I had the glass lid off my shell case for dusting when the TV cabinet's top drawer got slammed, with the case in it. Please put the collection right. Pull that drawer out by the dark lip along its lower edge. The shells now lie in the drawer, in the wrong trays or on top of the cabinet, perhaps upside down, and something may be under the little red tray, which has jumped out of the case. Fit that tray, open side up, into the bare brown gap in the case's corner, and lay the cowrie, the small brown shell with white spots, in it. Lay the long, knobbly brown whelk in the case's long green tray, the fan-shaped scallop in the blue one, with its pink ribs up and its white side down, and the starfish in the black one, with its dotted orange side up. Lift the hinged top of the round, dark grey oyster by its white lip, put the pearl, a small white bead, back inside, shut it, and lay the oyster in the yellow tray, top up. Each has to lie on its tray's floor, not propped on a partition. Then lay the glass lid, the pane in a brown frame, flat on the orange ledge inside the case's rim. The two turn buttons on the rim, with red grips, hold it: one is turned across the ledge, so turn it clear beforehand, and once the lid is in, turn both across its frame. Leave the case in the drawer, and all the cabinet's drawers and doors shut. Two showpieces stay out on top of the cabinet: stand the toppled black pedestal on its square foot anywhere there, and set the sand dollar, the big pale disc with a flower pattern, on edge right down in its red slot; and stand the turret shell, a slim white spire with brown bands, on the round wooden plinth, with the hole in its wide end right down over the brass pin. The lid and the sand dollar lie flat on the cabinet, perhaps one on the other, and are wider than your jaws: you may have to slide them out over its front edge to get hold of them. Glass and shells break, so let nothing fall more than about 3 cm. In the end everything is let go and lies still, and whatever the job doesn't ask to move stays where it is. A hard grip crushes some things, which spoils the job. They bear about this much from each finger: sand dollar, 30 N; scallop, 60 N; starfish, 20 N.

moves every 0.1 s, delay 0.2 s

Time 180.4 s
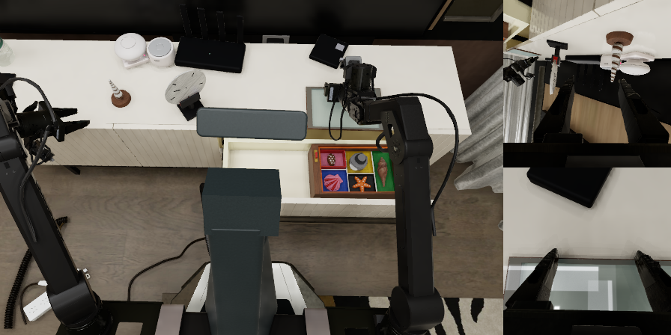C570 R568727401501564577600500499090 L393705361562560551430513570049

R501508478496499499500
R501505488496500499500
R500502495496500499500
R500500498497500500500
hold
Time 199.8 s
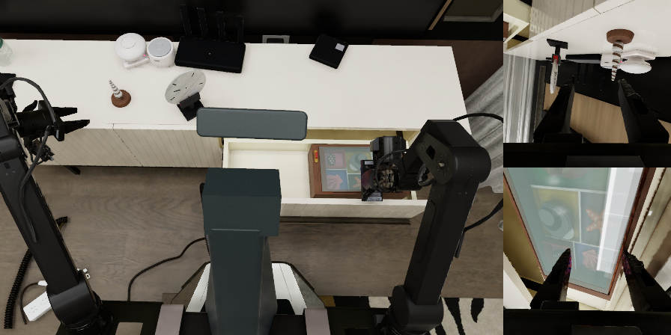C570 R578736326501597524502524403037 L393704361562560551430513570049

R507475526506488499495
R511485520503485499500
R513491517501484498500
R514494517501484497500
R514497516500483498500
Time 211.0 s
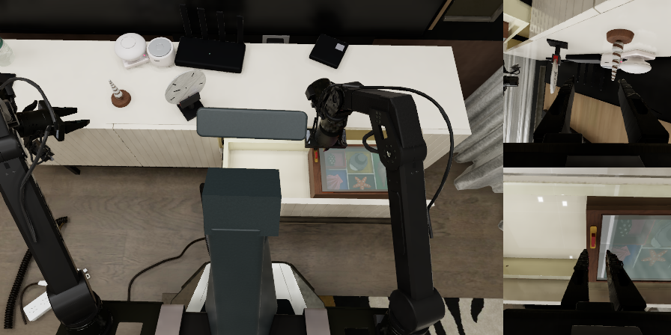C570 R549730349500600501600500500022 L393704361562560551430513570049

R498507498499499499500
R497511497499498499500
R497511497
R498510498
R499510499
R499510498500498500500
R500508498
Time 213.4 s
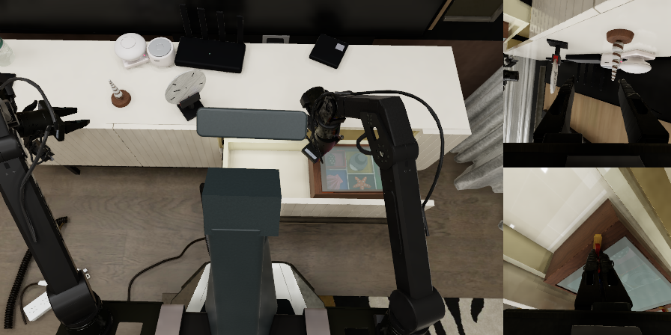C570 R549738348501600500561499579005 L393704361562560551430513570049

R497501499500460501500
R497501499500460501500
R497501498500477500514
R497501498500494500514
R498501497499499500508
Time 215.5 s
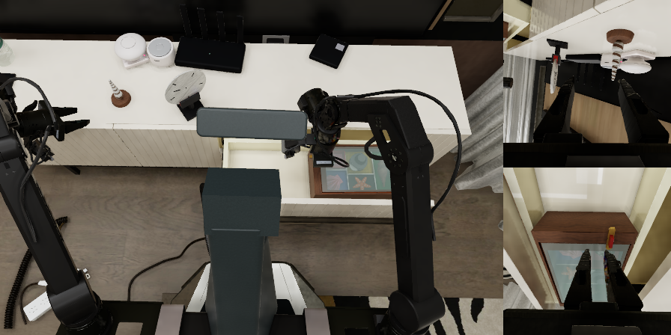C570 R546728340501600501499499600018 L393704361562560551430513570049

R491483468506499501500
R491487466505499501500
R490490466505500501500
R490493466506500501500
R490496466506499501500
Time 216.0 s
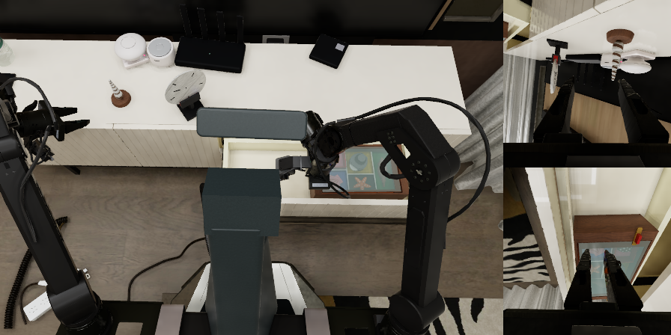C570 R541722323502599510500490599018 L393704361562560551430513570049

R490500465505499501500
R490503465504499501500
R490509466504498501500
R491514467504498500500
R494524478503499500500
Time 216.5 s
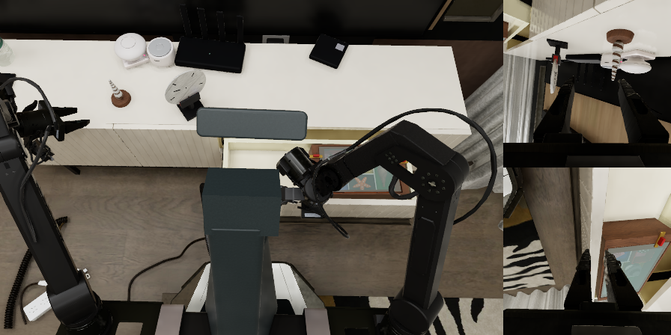C570 R536723309501598518501482598018 L393704361562560551430513570049

R497534487
R500529502
R503520511
R502510519
R499504524
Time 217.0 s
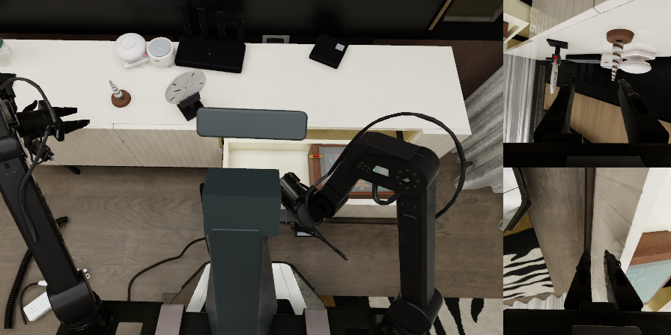C570 R534734304500598520498480598018 L393704361562560551430513570049

R499501531
R499500540
R498498551505504501500
R497496558507505501500
R497496558507505501500
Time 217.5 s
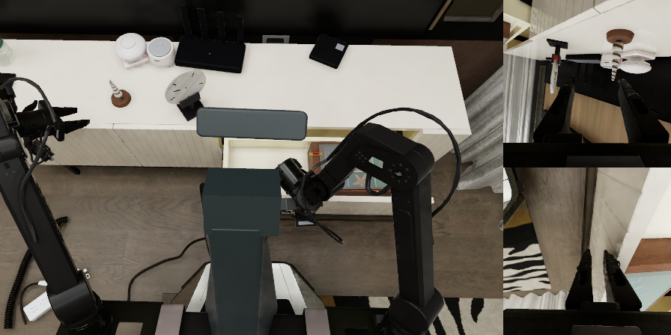C570 R534736313501599514494486599017 L393704361562560551430513570049

R497496555506505502500
R497496552505504502500
R497496552505503501500
R497497552505503501500
R497497553505503502500
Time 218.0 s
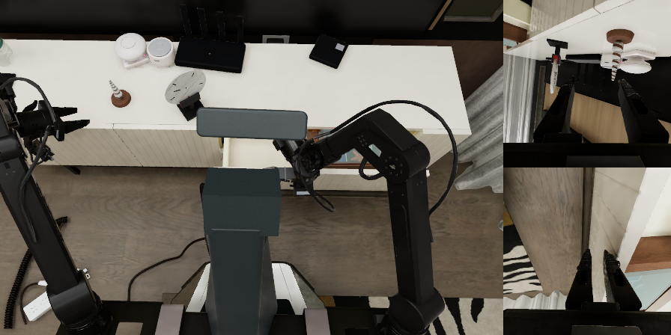C570 R534735334502599515496485599017 L393704361562560551430513570049

R497497553505503502500
R497497550505503502500
R497497538505503502500
R498497531505503501500
R499498526504502501500
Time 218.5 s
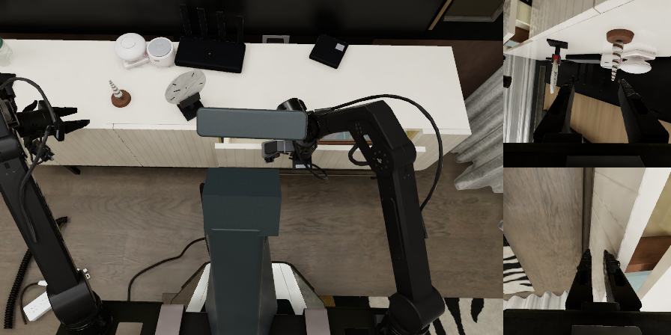C570 R534735349501599517498483599017 L393704361562560551430513570049

R499499524503501501500
R500498525504502501500
R500498525504502501500
R500498523504502501500
R500498520504502501500
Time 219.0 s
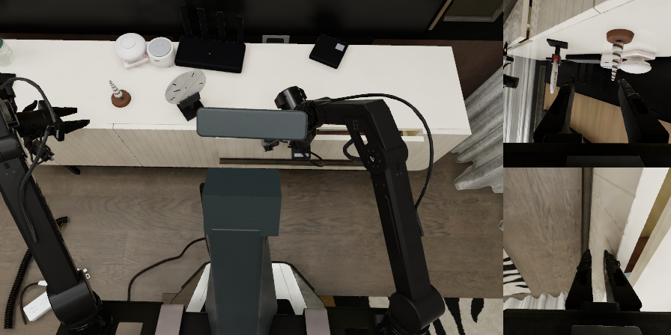C570 R534735356501599516498484599017 L393704361562560551430513570049

R500498519504502501500
R500498518504501501500
R500498519504501501500
R500498517504502501500
R500498515504502501500
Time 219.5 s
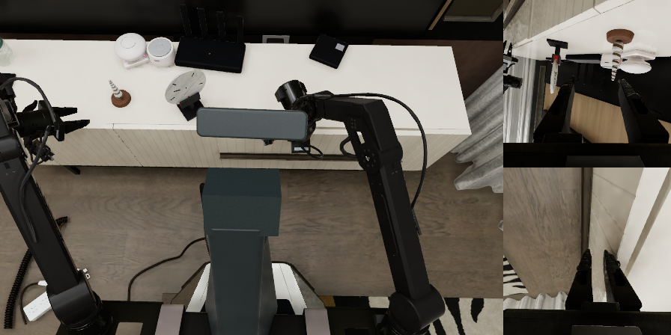C570 R534735359501599517498484599017 L393704361562560551430513570049

R500498512504502501500
R500497511504502501500
R500497511504502501500
R500497511504501501500
R500497511504501501500
R500497511504502501500
R500497511503502501500
R501495501503502501500
R501493492504502501500
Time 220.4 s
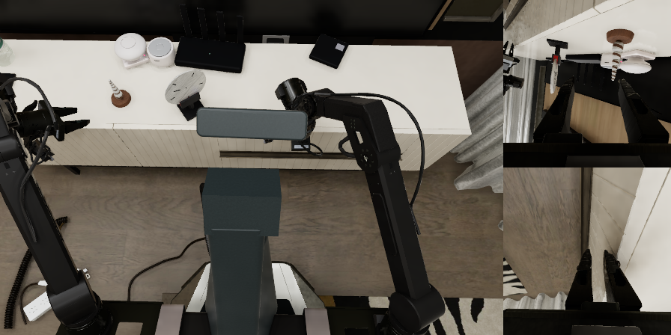C570 R534735360501599516498484599017 L393704361562560551430513570049

R501488484503501501540
R502483479501500500540
R500478478500499500529
R500474480500499500510
R500471480
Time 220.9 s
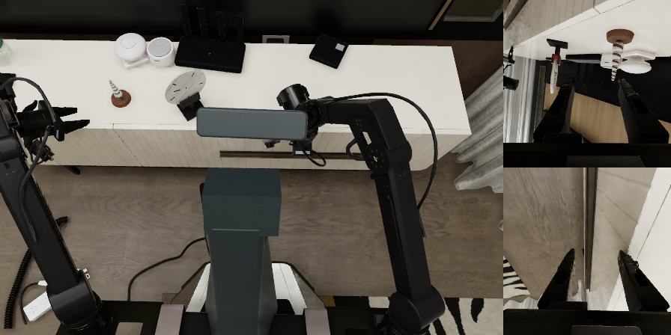C570 R534730353501598520500480598059 L393704361562560551430513570049

R501472480
R501481487
R501491494
R501497497
R502500496
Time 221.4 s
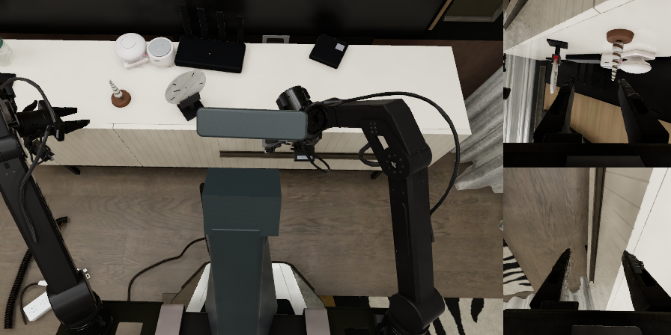C570 R534722349500598521500479598060 L393704361562560551430513570049

R501500497
R501499497
R501499498
hold
hold
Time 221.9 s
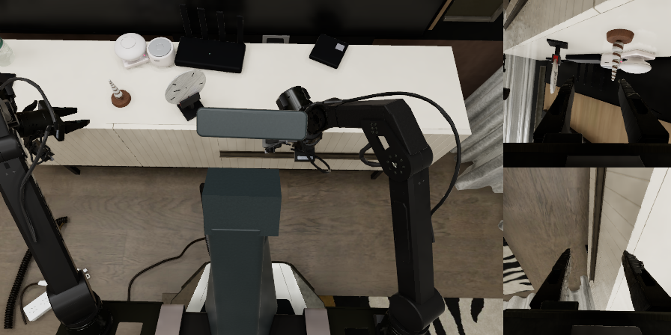C570 R534722348500598521500479598060 L393704361562560551430513570049

hold
hold
hold
hold
hold
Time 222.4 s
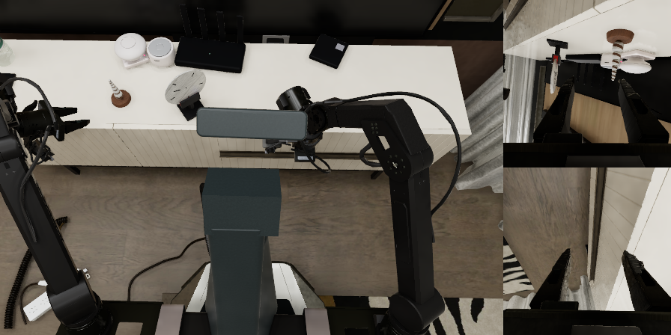C570 R534722348501598521500479598060 L393704361562560551430513570049

hold
hold
hold
hold
hold
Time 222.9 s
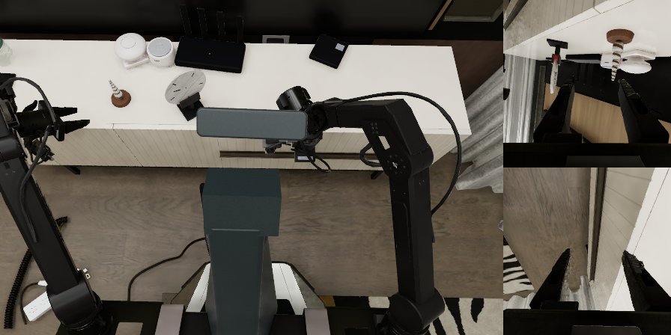C570 R534722348501598521500479598060 L393704361562560551430513570049

hold
hold
hold
hold
hold
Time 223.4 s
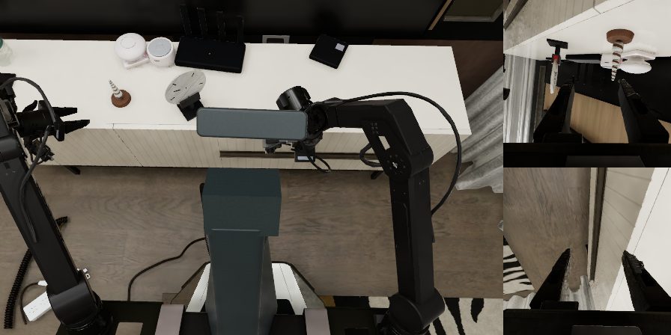C570 R534722348501598521500479598060 L393704361562560551430513570049

done
